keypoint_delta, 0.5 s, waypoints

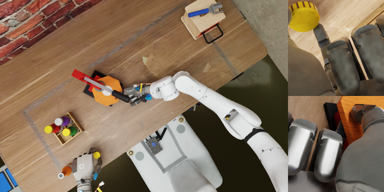R -127 913 61, -89 7 -46, -10 -99 3, 5, tips -59 -155 226, -58 -167 228, -33 -144 134, -12 -146 130, 7 -153 122. L -218 933 -217, 0 100 0, -54 0 84, 31, tips -55 144 218, -56 187 220, -24 149 122, -4 151 119, 16 156 110. Camera 979, 1 100 7, 100 -1 0

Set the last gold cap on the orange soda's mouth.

R505502496503524501498479502t494510505i497492503 L467469466517500477484500529t500500500i500500500
